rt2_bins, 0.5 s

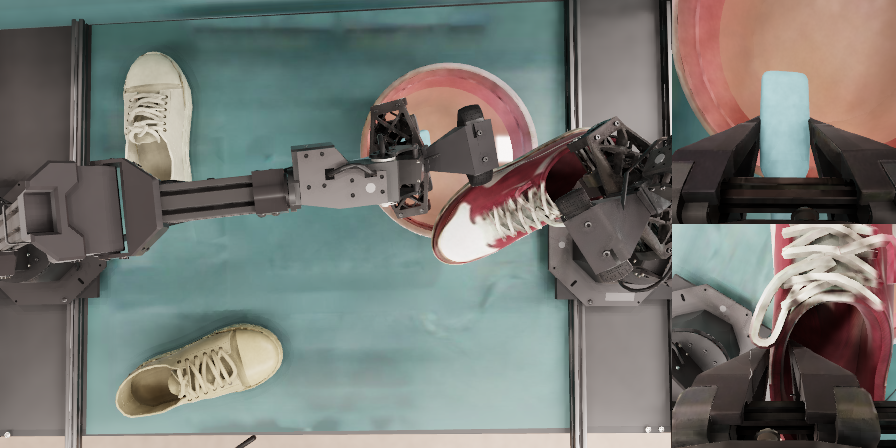R 57 -312 245, -5 15 -99, 83 55 4, 11. L 138 -115 129, 33 -25 -91, -93 -26 -26, 30. Camera 4 -9 854, 3 0 -100, 0 -100 0

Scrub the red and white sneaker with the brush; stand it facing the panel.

0 140 131 142 135 124 113 255 94 141 143 135 62 108 255
